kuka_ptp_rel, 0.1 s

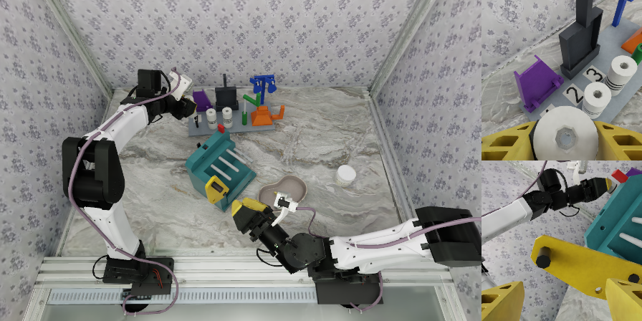R joints 92 65 17 53 50 52, 122 -3 242, 75 66 5, 41 -40 -82, 57. L joints -8 110 85 -16 23 24, 520 181 176, 64 -47 -61, -63 -77 -7, 36. Camera -112 -3 855, 50 1 -86, 0 -100 -1

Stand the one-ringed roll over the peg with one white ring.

R: PTP_REL {A1 0.24, A2 1.20, A3 0.63, A4 0.77, A5 -0.24, A6 -0.63}
R: GRIP(55.6)
L: PTP_REL {A1 0.02, A2 0.48, A3 0.11, A4 0.12, A5 0.07, A6 -0.05}
L: GRIP(0.0)
